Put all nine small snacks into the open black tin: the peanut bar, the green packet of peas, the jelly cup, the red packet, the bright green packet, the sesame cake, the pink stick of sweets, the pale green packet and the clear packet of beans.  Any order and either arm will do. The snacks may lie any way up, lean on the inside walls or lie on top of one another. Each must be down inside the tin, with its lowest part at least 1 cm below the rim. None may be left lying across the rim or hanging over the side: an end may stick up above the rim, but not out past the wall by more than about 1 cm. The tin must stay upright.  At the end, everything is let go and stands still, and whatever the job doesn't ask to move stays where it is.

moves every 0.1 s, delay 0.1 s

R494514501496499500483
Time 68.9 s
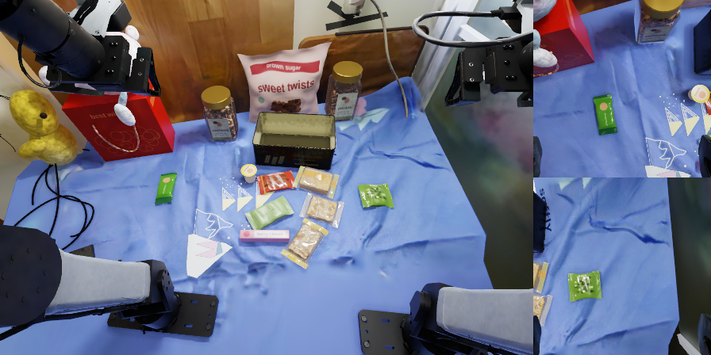C553 R576565333504588547600500492098 L438563344503586550600502491098

R489528501493499501483
R490525502494499500492
R491526503494501500500
R490529505493501500500
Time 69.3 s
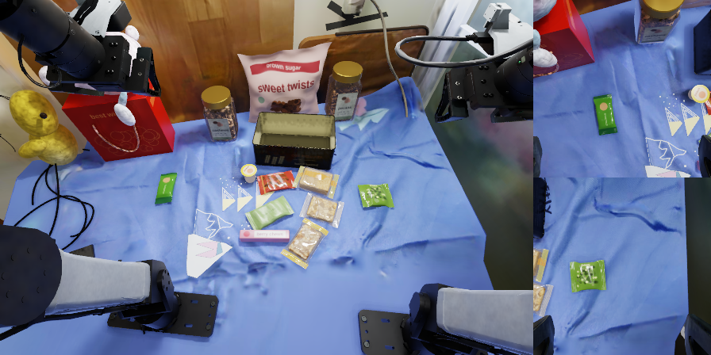C553 R572573332501591541600501495082 L438563344503586550600502491098

R488538505490501500500
R492527504493502500500
R491527503493503500500
R489528504493502499500
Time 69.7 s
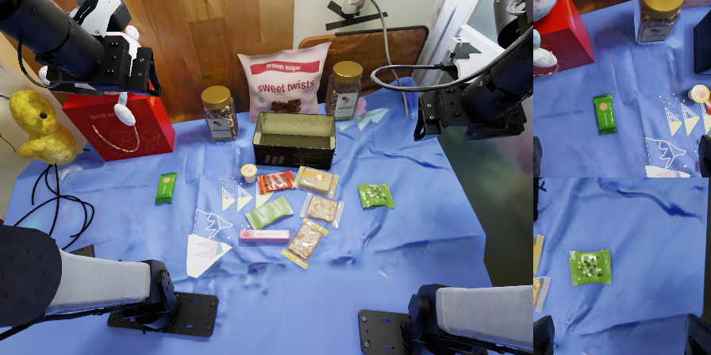C553 R569584333500595531600501497082 L438563344503586550600502491098

R486534504492502500500
R487538504491502500500
R486538503491502500500
R486537503491502500500
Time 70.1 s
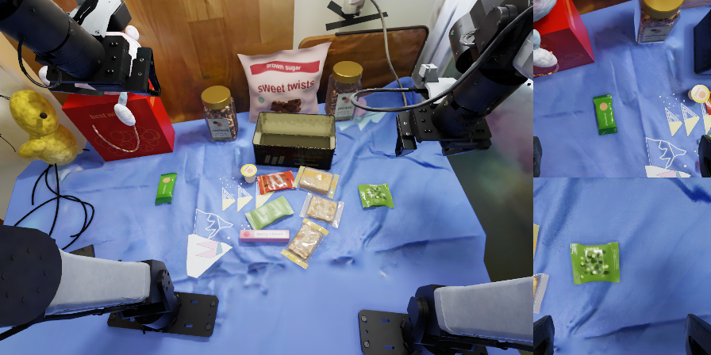C553 R564596334500598522600500498082 L438563344503586550600502491098

R486538503490502500500
R486539504490502500500
R486539504491502500500
R487536503491502500500
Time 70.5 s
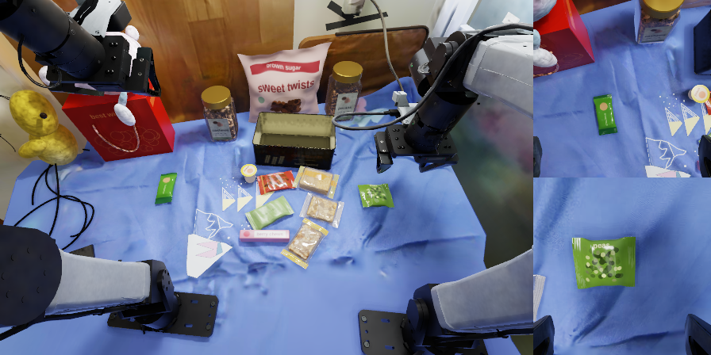C553 R559609334500600510600501499082 L438563344503586550600502491098

R490531502493502500500
R492526502494502500500
R494522502495502500500
R494516502497501499500
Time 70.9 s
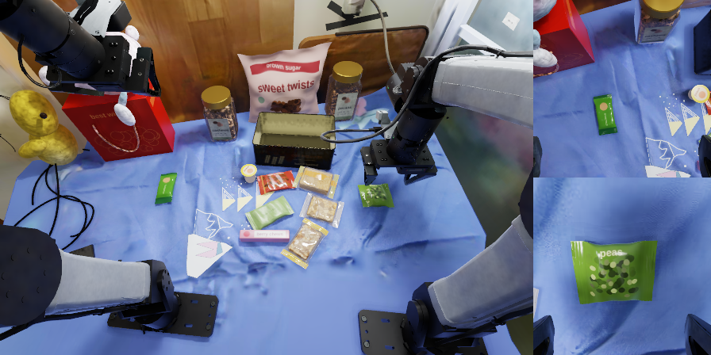C553 R556619335499600501600501499082 L438563344503586550600502491098

R496513502
R497511502
R499511502
R499511501499502500500
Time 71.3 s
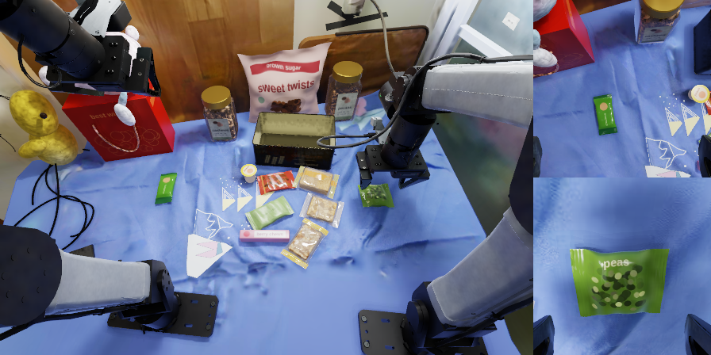C553 R555623335499600499600501499082 L438563344503586550600502491098

R499511501
R499511501
R499509501
R499506500
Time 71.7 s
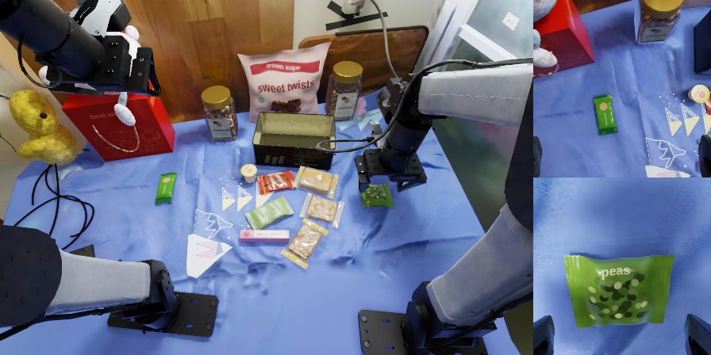C553 R555626335499600498600501499082 L438563344503586550600502491098

R499504501
R499503502
R499502502
R499502502
R499502502
R499502502
R499502502
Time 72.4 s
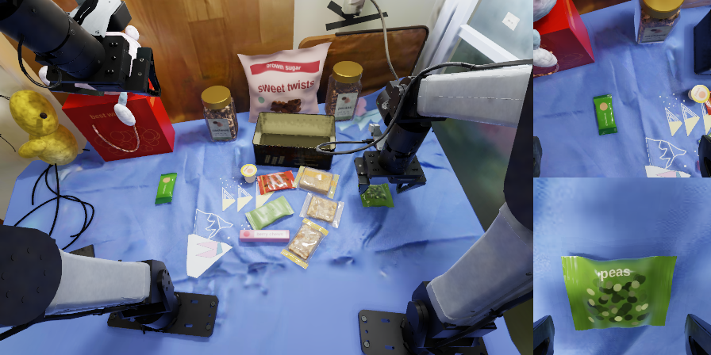C553 R555627335499600498600501499082 L438563344503586550600502491098

R499501501
hold
hold
hold
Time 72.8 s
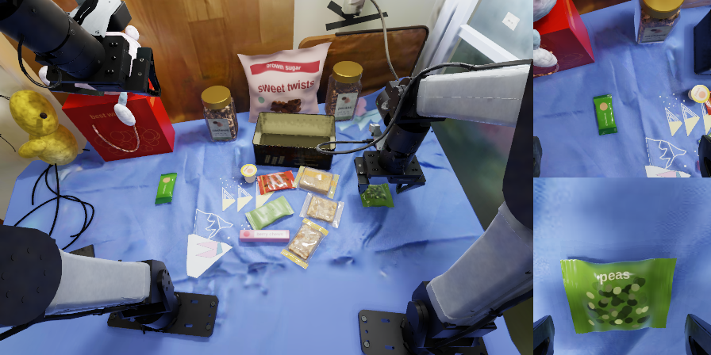C553 R555628335499600498600501497082 L438563344503586550600502491098

R499508502500498500500
R499516504
R499521501498497499500
R499520498498497499500
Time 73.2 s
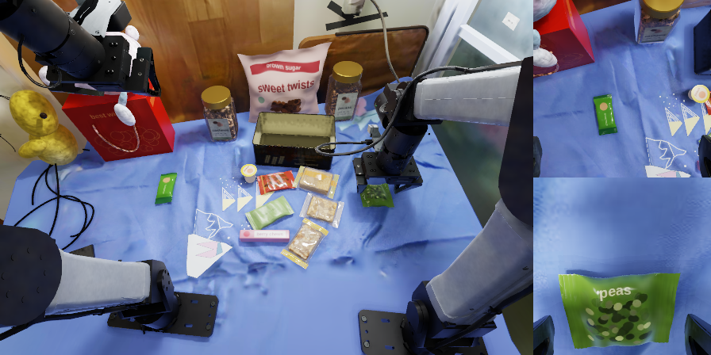C553 R555630336499600499600501497082 L438563344503586550600502491098

R499515498
R500510498
R501506499
R501506499
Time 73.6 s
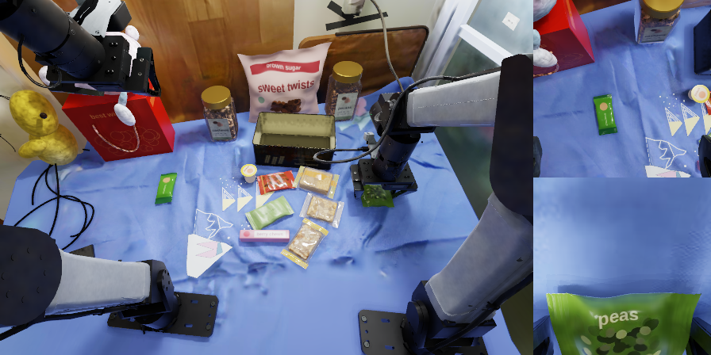C553 R555635336500600498600500498082 L438563344503586550600502491098

R501506498499498500460
R500506498499498500460
R501504496498498500460
R501504496498498500460
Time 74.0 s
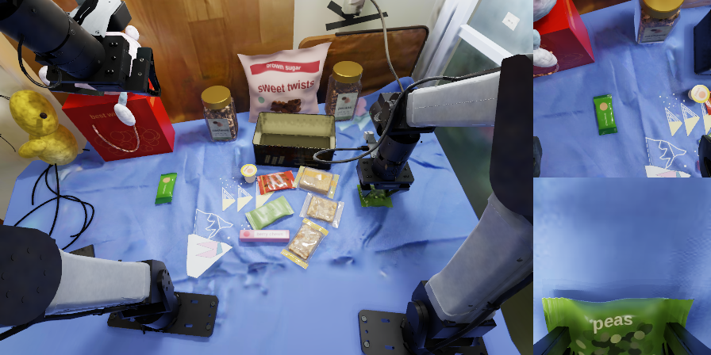C553 R555635337500600499600500498052 L438563344503586550600502491098

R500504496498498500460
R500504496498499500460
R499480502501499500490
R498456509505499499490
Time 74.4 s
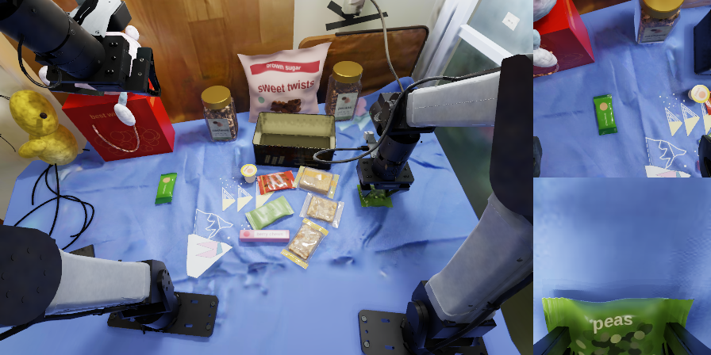C553 R555635337500600499600500498052 L438563344503586550600502491098

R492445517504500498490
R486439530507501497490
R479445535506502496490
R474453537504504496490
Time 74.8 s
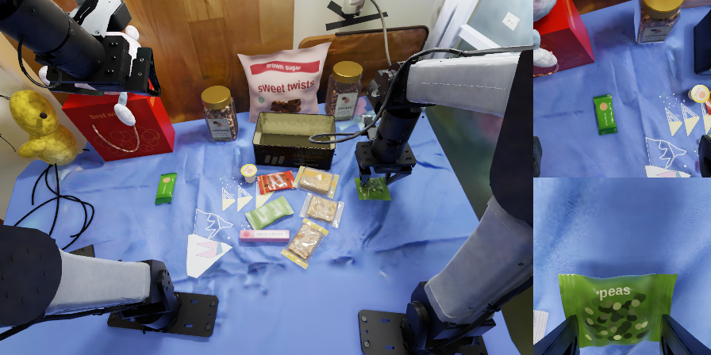C553 R551621339502600496600498499033 L438563344503586550600502491098

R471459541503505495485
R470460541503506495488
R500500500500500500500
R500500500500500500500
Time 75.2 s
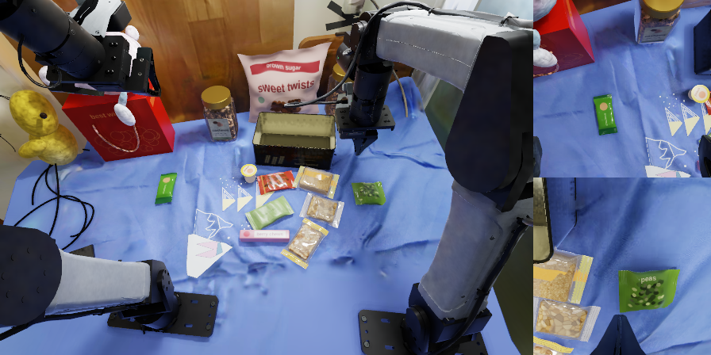C553 R541610350506600497600494498000 L438563344503586550600502491098

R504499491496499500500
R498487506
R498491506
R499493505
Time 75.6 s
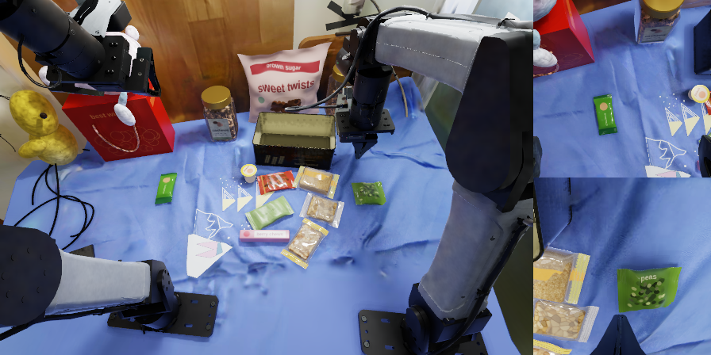C553 R542612348506600494600493497000 L438563344503586550600502491098

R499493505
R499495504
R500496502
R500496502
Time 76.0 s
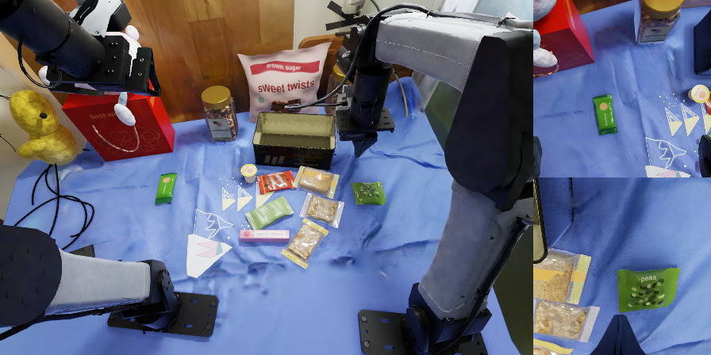C553 R542611348506600495600494497000 L438563344503586550600502491098

R508496496503500501540
R515496490506500502540
R521506479505499503540
R523509475505499504540
R518508478503498504533
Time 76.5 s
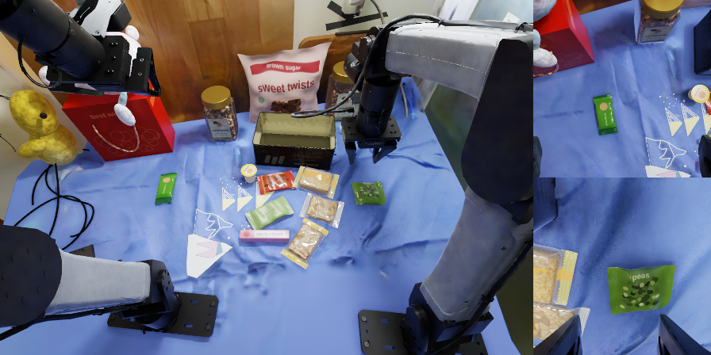C553 R546614345505600497600495496058 L438563344503586550600502491098

R511512482502497504513
R507513488502497504500
R506513488502497503500
R506510490502498503500
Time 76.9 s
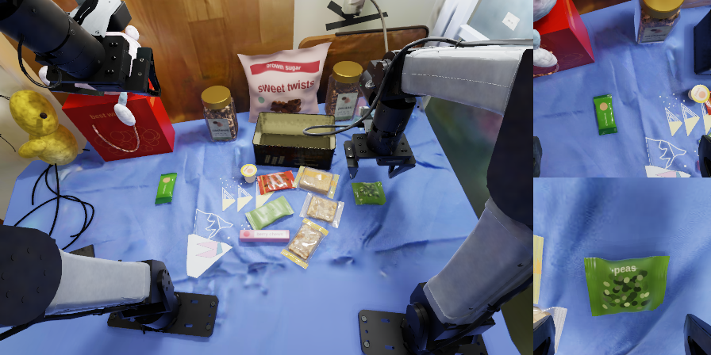C553 R550620339503600498600497497081 L438563344503586550600502491098

R504503493502498503500
R503501497502498502500
R501501499503498502500
R501503498503499502500
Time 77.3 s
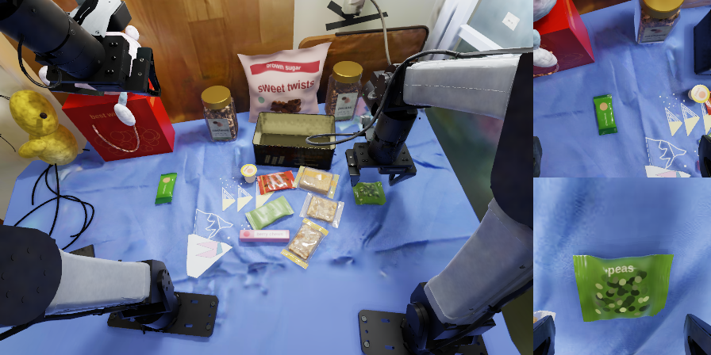C553 R551624338502600497600498498081 L438563344503586550600502491098

R501504497
R501504498
R501504498501499501500
R501502498
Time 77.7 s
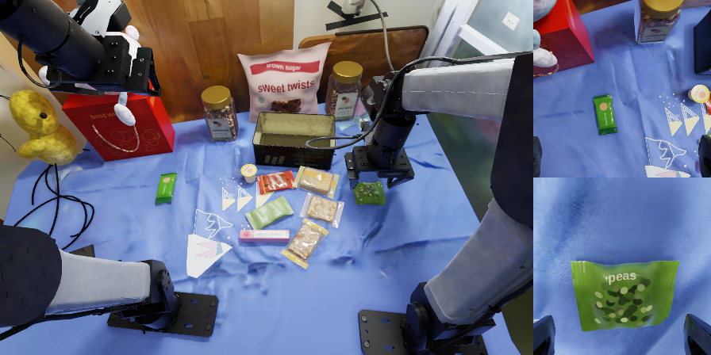C553 R551626338501600498600499498081 L438563344503586550600502491098

R501501498
R501500498
R501500498
R502500498
R501500498
R501500498
R501500498
R502500498
R502500498
R501500498
hold
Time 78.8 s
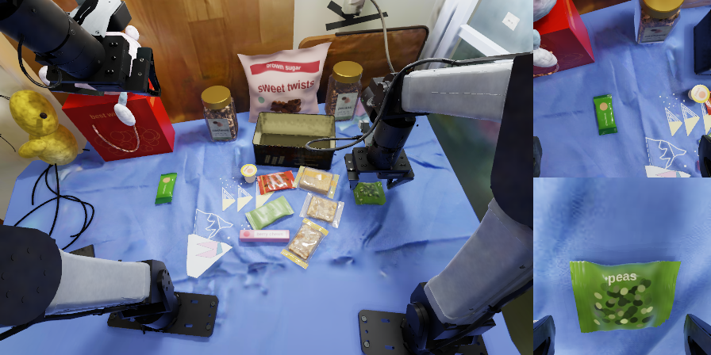C553 R551627337501600498600499498081 L438563344503586550600502491098

hold
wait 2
R501498500
R501498500
R501497501
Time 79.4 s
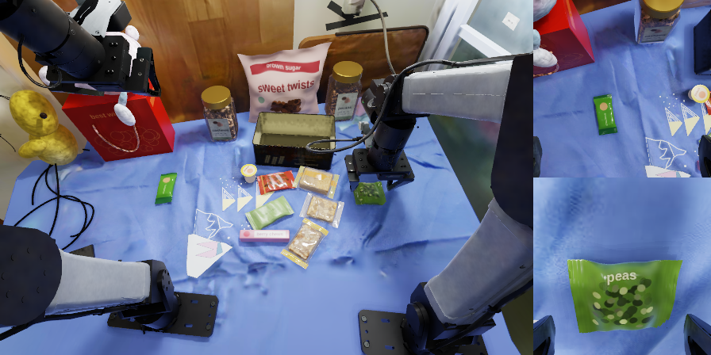C553 R551627337501600498600499499081 L438563344503586550600502491098

R500497501
R500497501
R500497501
R500497501
R500497501
R500497501
R500497501
R501506502
R502516502
R503521499499501501500
